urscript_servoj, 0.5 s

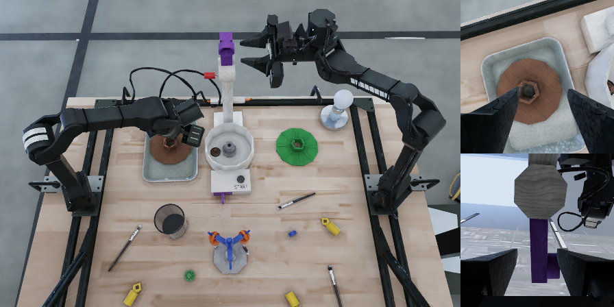R joints -48 103 85 17 -49 -5, 292 -28 369, -3 100 0, -100 -3 -8, 48. L joints 25 97 72 -53 -21 -45, 204 181 112, 41 -1 -91, -28 -95 -11, 54. Camera -294 4 1020, 42 1 -91, 0 -100 -1
servoj([-0.8315, 1.8045, 1.4855, 0.3049, -0.8627, -0.0851]) # right
rq_move(103) # right
servoj([0.4440, 1.6982, 1.2506, -0.9279, -0.3718, -0.7855]) # left
rq_move(83) # left

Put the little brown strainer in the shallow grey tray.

rq_move(100) # right
servoj([0.4351, 1.9078, 1.5438, -1.0597, -0.1869, -0.2571]) # left
